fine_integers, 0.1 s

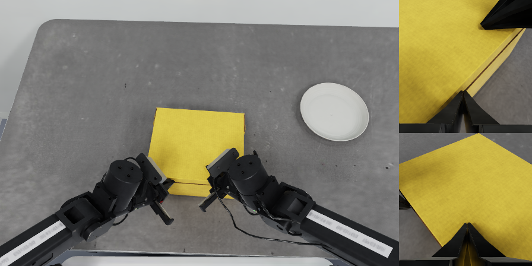R 261 -29 134, 57 54 -62, 69 -73 0, 0. L 232 64 117, 45 -59 -67, -79 -62 1, 0. Camera -1 -2 848, 45 0 -89, 0 -100 0
26115,-2907,13372,-23896,-9514,-11485,0,23160,6403,11661,23273,-11228,10185,0

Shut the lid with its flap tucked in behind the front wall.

25398,-3525,11622,-24244,-9803,-10871,0,23823,6489,12044,23332,-11263,10432,0
